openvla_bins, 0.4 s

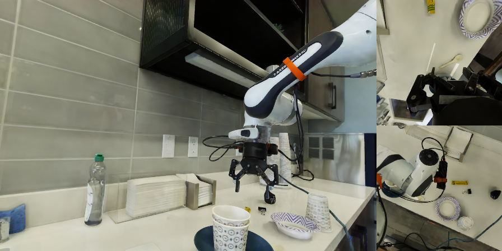R 198 219 575, -16 96 -21, 85 2 -53, 83. Camera 295, 6 -99 8

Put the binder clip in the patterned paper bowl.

168 152 198 139 110 125 255
